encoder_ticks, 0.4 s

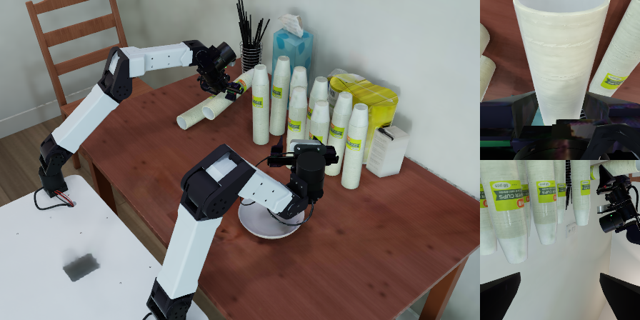R joints -4 111 62 54 -56 6, 488 -177 239, 58 81 5, -81 58 6, 80. L joints -10 142 136 -53 -11 -22, 595 256 107, 50 13 -86, -29 96 -2, 48. Camera -237 -854 988, 48 60 -64, 78 -62 0
2003,3312,2753,2658,1408,2111,80,1938,3669,3593,1442,1923,1801,48

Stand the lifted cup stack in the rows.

2003,3312,2753,2658,1408,2111,80,1889,3449,3378,1559,1918,1824,28
